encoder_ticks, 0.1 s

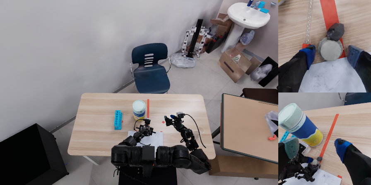R joints -7 49 -9 108 71 5 -22, 330 -150 240, 78 52 -34, 35 -82 -46, 56. L joints -23 -5 54 58 -33 27 42, 309 10 14, 41 -11 -91, -25 -97 1, 48. Camera -186 32 1369, 54 3 -84, 3 -100 -2
1965,2601,1945,3276,2851,2108,1796,56,1783,1994,2658,2711,1675,2358,2531,48

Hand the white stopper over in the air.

1965,2601,1945,3276,2851,2108,1796,56,1784,1992,2657,2712,1675,2357,2530,41
